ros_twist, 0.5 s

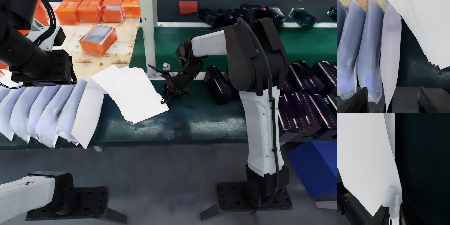R 339 -13 22, -30 61 -73, 26 -68 -68, 12. L 241 242 233, 42 1 -91, 4 -100 0, 49. Camera -83 -3 549, 57 -4 -82, -4 -100 2

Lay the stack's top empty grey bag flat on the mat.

right_twist: {linear: {x: -0.006, y: -0.004, z: 0.019}, angular: {x: 0.00, y: 0.00, z: 0.01}}
right_gripper: {position: 0.000}
left_twist: {linear: {x: 0.000, y: 0.000, z: 0.000}, angular: {x: 0.00, y: 0.00, z: 0.00}}
left_gripper: {position: 0.050}
